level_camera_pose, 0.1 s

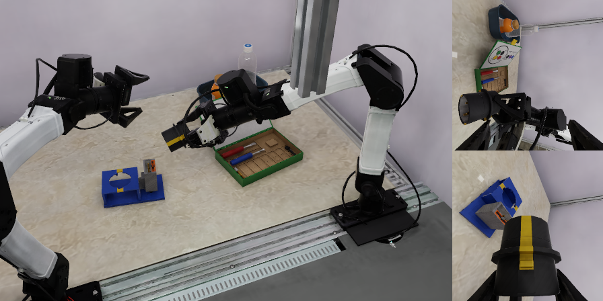R -105 721 935, -87 47 12, -42 -85 33, 56. L -204 593 914, 63 33 70, 27 -94 20, 79. Camera 909, 0 64 77, 100 1 0
R474680484413547512458415533056 L449648478563533570527406520079

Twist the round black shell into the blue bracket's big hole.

R471664487403521513486410542015 L449648478563533570527406520080
